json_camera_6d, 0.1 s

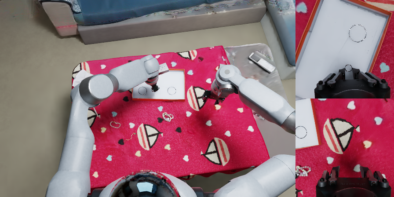R 306 20 1187, 2 34 94, 98 18 -8, 49. L 40 -50 1347, 13 29 95, 35 88 -32, 18. Camera 1292, -2 -34 -94
{"right": {"position": [0.306, 0.020, 1.187], "rotation": [0.194, -0.923, 0.332, 0.981, 0.177, -0.081], "gripper": 0.049}, "left": {"position": [0.040, -0.050, 1.347], "rotation": [0.928, -0.372, -0.010, 0.350, 0.880, -0.320], "gripper": 0.018}}

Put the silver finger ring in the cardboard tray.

{"right": {"position": [0.306, 0.020, 1.187], "rotation": [0.194, -0.923, 0.331, 0.981, 0.176, -0.083], "gripper": 0.050}, "left": {"position": [0.044, -0.054, 1.359], "rotation": [0.926, -0.378, -0.014, 0.354, 0.879, -0.320], "gripper": 0.000}}
